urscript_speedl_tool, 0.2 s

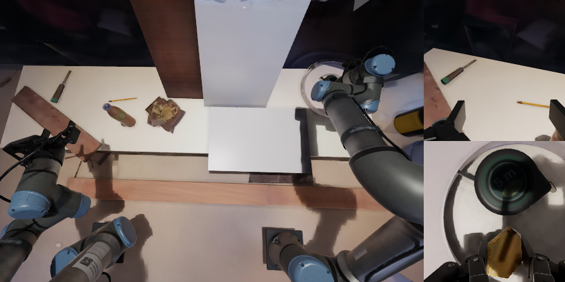R 580 817 425, 7 98 19, 93 0 -36, 39. L -570 579 181, -30 43 85, 95 0 33, 87. Camera 842, -2 98 21, 100 2 0

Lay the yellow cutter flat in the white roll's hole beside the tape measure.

speedl(in_tool([-0.005, 0.001, 0.016, 0.00, 0.00, 0.00]), a=5) # right
rq_move(254) # right
speedl(in_tool([0.000, 0.000, 0.000, 0.00, 0.00, 0.00]), a=5) # left
rq_move(1) # left
